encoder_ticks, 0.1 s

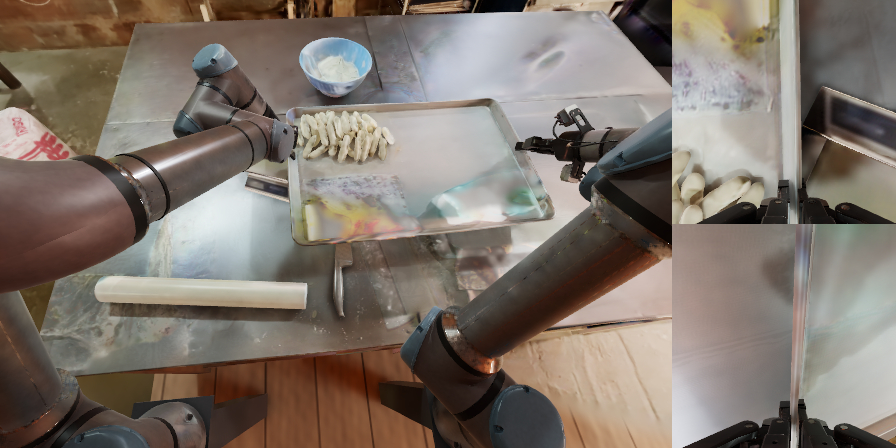R joints 38 -58 102 -145 -46 -40, 645 -624 96, 64 31 -70, -2 92 39, 7. L joints 65 -57 90 -133 -110 -27, 652 48 95, 1 -39 -92, -2 92 -39, 8. Camera 98 -13 756, 45 -7 -89, -8 -100 3
2480,1389,3210,398,1524,1594,7,2786,1394,3077,533,793,1737,8

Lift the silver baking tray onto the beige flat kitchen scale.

2497,1376,3239,365,1520,1617,0,2807,1392,3084,538,790,1760,0
